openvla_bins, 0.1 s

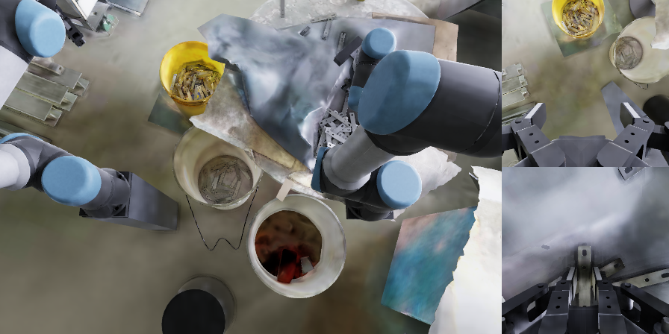R 335 -267 1095, 9 11 99, 74 -67 1, 19. L -433 -321 796, -1 19 98, 75 66 -12, 85. Camera 1033, 1 -23 -97

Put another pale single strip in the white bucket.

128 128 128 128 128 130 1 128 128 128 128 128 128 255
